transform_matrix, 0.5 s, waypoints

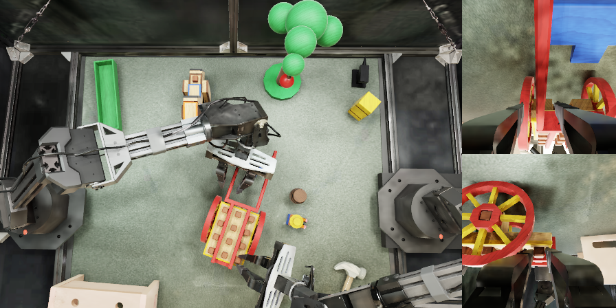R -119 -25 102, 23 67 -71, -95 31 -1, 13. L 49 2 92, -55 19 -81, -31 -95 -1, 30. Camera 14 -3 861, 15 1 -99, 1 -100 0
right matrix: -0.213 -0.950 0.229 -0.119 -0.676 0.313 0.668 -0.025 -0.706 -0.013 -0.708 0.102; gripper: 0.013
left matrix: 0.776 -0.312 -0.548 0.049 -0.249 -0.950 0.189 0.002 -0.580 -0.010 -0.815 0.092; gripper: 0.030

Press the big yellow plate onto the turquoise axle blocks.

right matrix: -0.212 -0.949 0.233 -0.119 -0.675 0.314 0.668 -0.025 -0.707 -0.015 -0.707 0.102; gripper: 0.000
left matrix: 0.770 -0.324 -0.550 0.046 -0.258 -0.946 0.196 0.003 -0.584 -0.009 -0.812 0.094; gripper: 0.031
